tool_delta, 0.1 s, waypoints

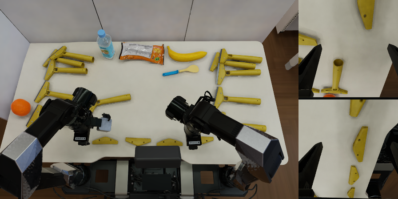R 133 760 153, 1 100 0, 4 0 -100, 96. L -247 761 169, 3 100 1, -4 1 -100, 97. Camera 857, -2 93 36, 100 2 0

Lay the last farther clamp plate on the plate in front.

R551491500501500503501 L463479498500498496501
